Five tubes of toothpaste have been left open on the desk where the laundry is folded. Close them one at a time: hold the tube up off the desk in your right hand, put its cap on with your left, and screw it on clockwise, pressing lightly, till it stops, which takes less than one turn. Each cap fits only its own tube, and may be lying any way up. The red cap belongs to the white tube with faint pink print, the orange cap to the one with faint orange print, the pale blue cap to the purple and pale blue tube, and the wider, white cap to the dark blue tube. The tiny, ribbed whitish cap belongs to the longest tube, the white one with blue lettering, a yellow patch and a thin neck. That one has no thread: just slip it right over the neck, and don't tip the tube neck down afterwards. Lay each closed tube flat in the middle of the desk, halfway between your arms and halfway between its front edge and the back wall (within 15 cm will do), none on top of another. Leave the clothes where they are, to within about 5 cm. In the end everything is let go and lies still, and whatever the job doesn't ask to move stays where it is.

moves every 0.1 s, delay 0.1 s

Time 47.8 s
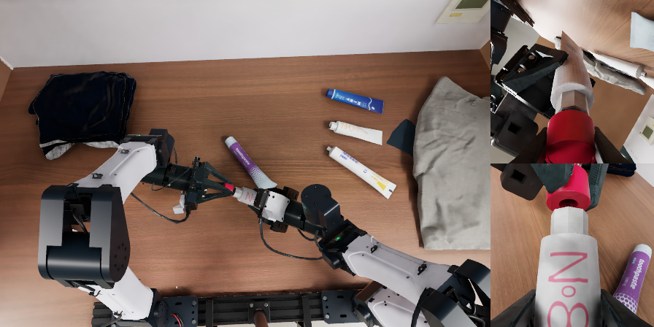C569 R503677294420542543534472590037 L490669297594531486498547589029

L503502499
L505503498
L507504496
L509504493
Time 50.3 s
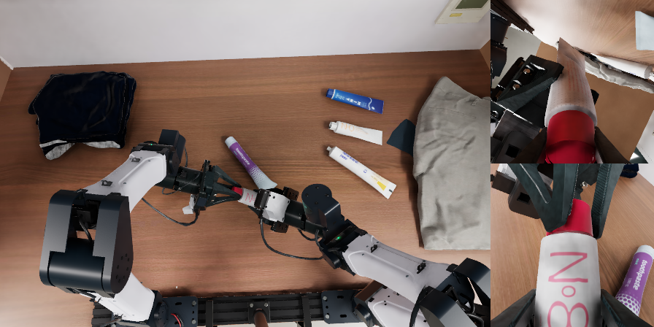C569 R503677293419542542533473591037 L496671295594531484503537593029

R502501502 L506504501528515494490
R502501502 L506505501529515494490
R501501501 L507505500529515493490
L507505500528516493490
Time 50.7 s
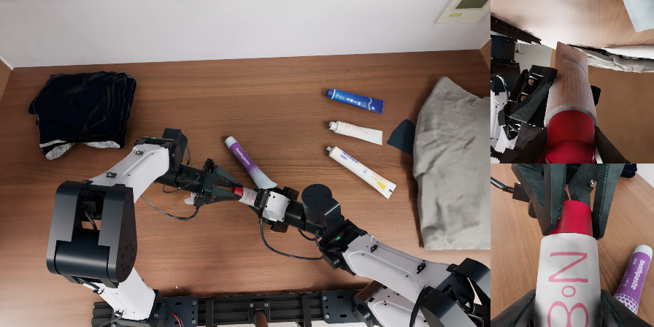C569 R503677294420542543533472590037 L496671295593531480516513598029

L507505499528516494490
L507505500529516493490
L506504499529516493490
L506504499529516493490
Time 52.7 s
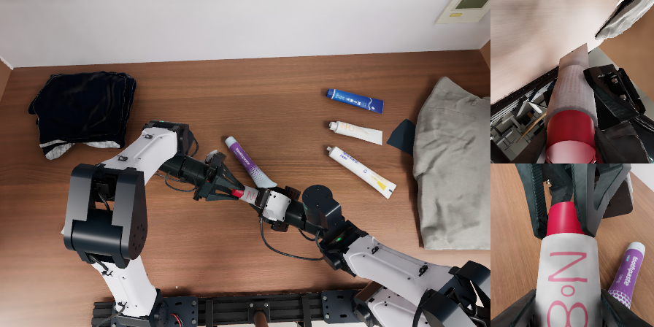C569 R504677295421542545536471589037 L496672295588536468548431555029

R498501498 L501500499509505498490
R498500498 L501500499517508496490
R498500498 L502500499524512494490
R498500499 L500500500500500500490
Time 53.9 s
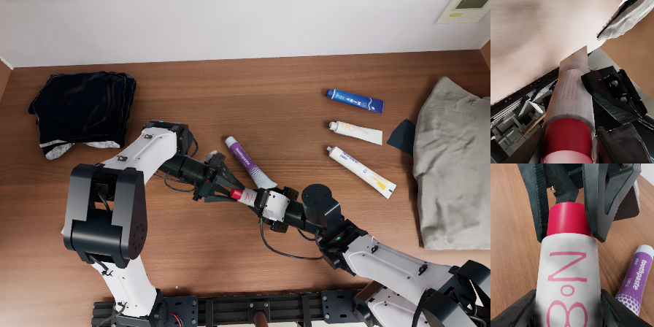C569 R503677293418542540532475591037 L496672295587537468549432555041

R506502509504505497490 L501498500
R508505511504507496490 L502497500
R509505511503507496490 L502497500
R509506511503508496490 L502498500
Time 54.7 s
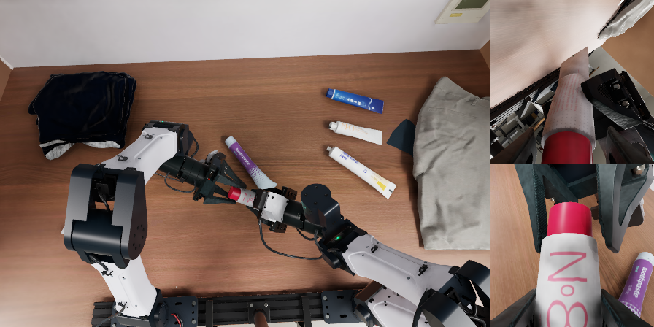C569 R502676293419541541532472591037 L496672295587536467549431553047

R503504501 L456495514506500506500
R499505507496504498490 L434514520512500516505
R493506513492507498490 L424533519516501526505
R480507535485519496490 L417543515514501534508
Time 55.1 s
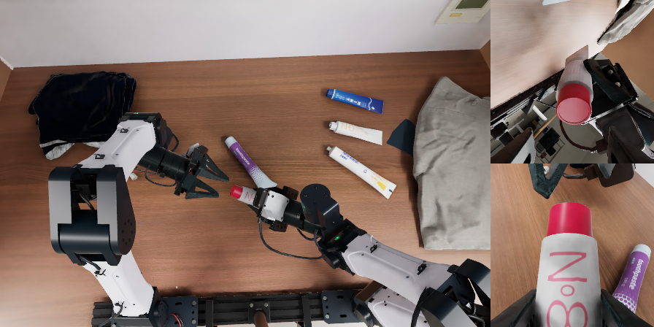C569 R503679294422545543535473590037 L483670299586543473551431551050

R467501555480529496490 L413543513512500538506
R457506569479543495490 L410537510509497540508
R455512574480553495490 L407531509508495542505
R468525557487546497490 L404524505505491542505
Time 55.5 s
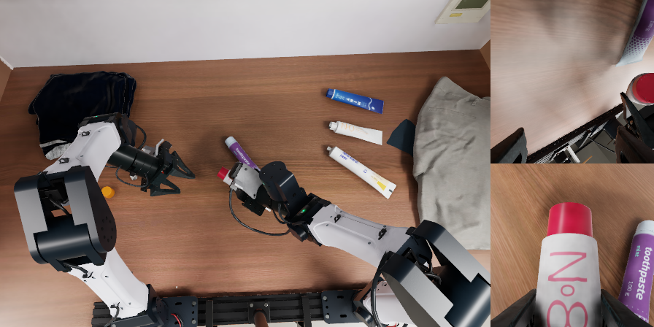C569 R492685309441564548554488583037 L458683305568572485570443542061

R484533540495536500490 L402521500502488542500
R500529522499524502490 L400516494499485541500
R501520512500514502490 L399512488497484540500
R498505508502508503490 L410507484496484536500
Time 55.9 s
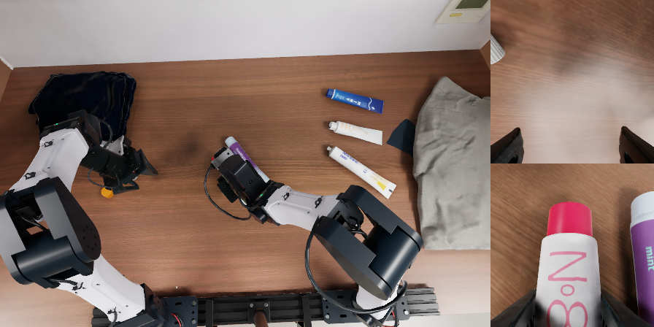C569 R487698320462571559578491562037 L426689310532595501583471549064

R497501505501505503490 L421503482496485532500
R497501502501503502490 L444500482495488524500
R497500501 L460499484495491517500
R497500501 L475499487496493511500
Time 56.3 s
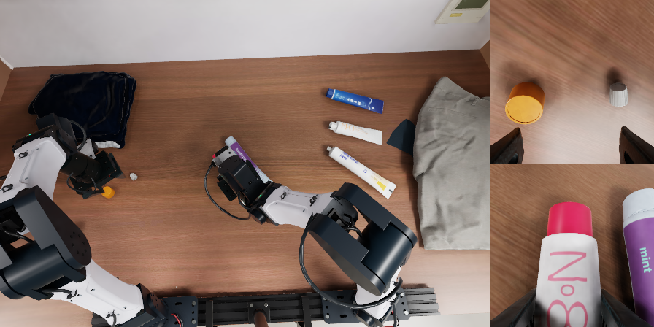C569 R486699321463570561580491559037 L408690307509600503582491557064

R497500500 L483499490497495508500
R497500500 L487499491497495506500
R497500500 L489498492497496506500
R498500500 L489498492498496505500
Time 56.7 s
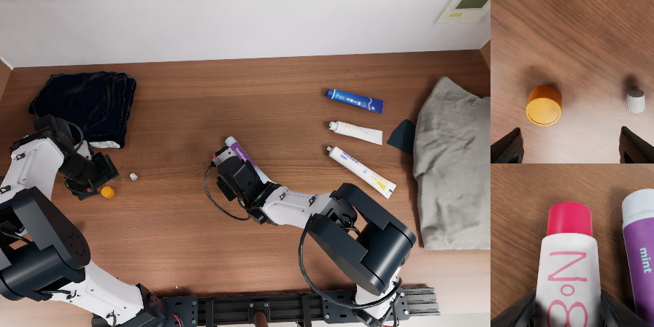C569 R486699321463570562581491558037 L407690307507600502581493558064

L490498493498496505500
L492498493498496504500
L494499496499498503500
L497500497
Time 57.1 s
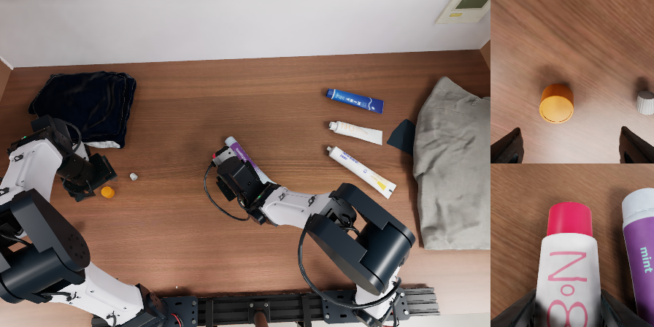C569 R486699321463570562581491558037 L405690306503600501580497560064

hold
hold
hold
hold
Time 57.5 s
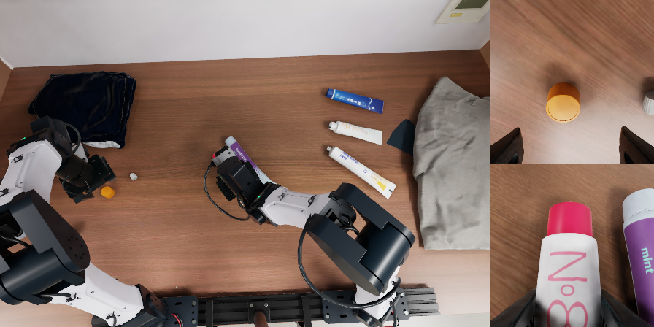C569 R486699321463570562581491558037 L404690305502600500579498561064

R499500500499500500514 L500505499499500500500
R499500500500500500512 L499511496
R500500500500500500509 L498521495498499500500
L499529493497499500500
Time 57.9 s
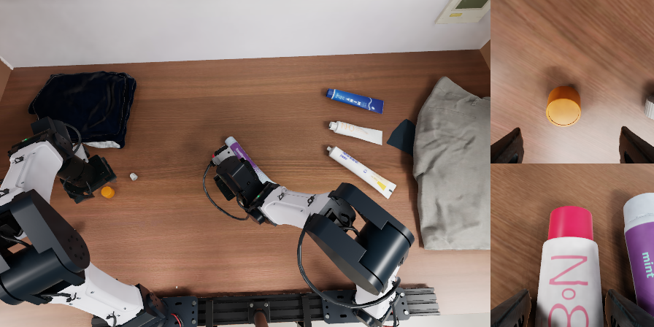C569 R485698321463569562581491558049 L403692305501600502579498561064

R501497500 L500529494497499499500
R501492500 L502529493496500498500
R501470499 L503524494495500497500
R500447499 L503520494495500497500
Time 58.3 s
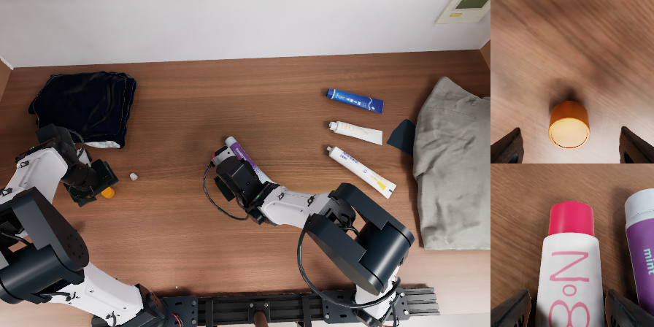C569 R486699321465571561581491558049 L403696305499600503579499562064

R514434517499494496500 L503516496496500498500
R527430536498489491500 L503514496496500498500
R546453552496482487506 L503514496496500498500
R558477555493477485506 L503513496496500497500
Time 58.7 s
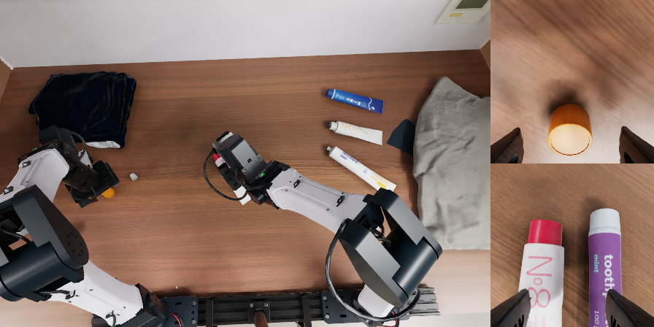C569 R493686325471580552578488562050 L403698304499600503579499562064

R563497546490471487506 L503513496496500497500
R563512539488468490500 L503510497497500498500
R566516530487467496506 L502505499
R567511526489467502500
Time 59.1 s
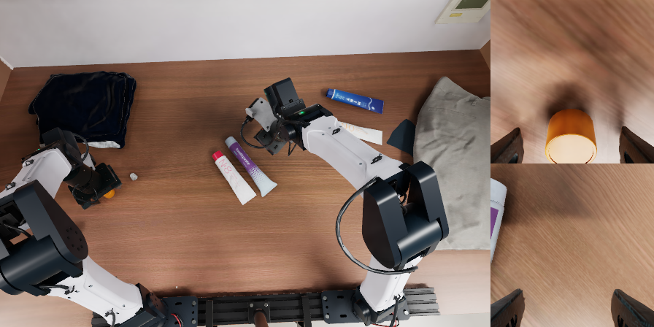C569 R521685343476592530561490578059 L403701303501600500579499562064

R569503522493468510500
R570499518496469515500
R571496511501472519500
R571493508505474523500
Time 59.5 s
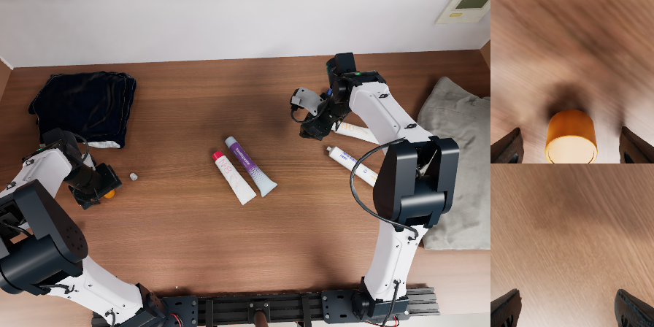C569 R546687349465593513546505589061 L403701303501600499578499562064

R571490502510477525500
R572489502516481527500
R558497500518485524500
R543504500519488521500
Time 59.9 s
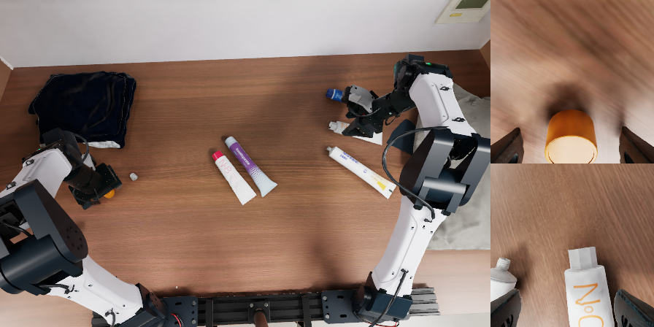C569 R574686349443582509532511594061 L403701303501600499578499562064

R519507499515491514500
R501506500510493509500
R493501500507495506500
R493501498503497505500
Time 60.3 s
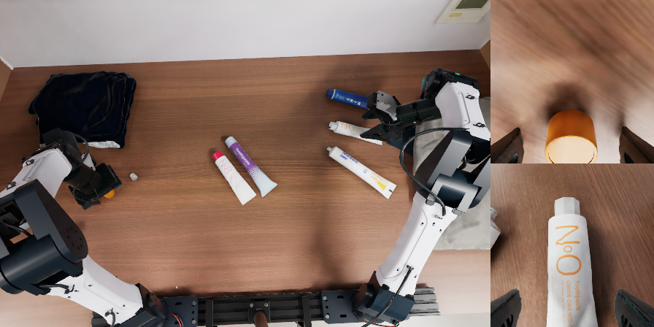C569 R584689349434574515525503597061 L403701303501600499578499562064

R494502496501498505500
R494502495500498504500
R495503495500498504500
R495503496500499504500
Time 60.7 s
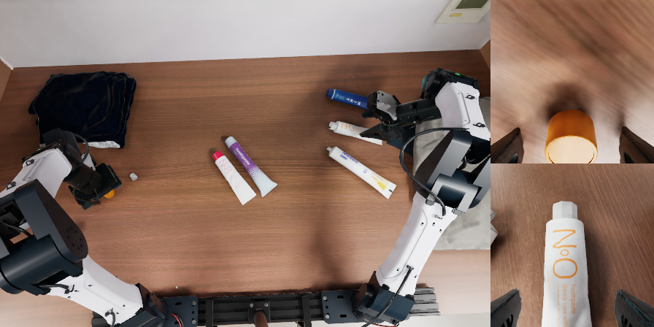C569 R583688350433573516523500597061 L403701303501600499578499562064

R496503496499499504500
R497502497
R499502498
hold
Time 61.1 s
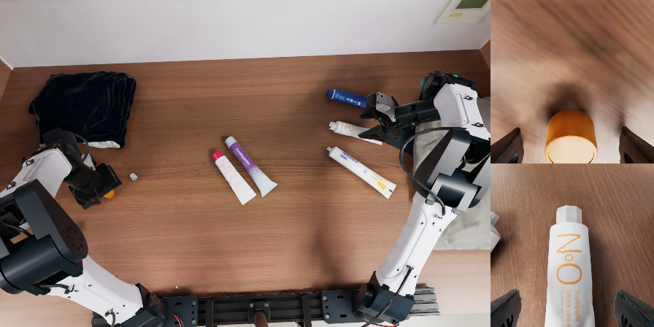C569 R582689349431571515522501598061 L403701303501600499578499562064

hold
hold
hold
hold
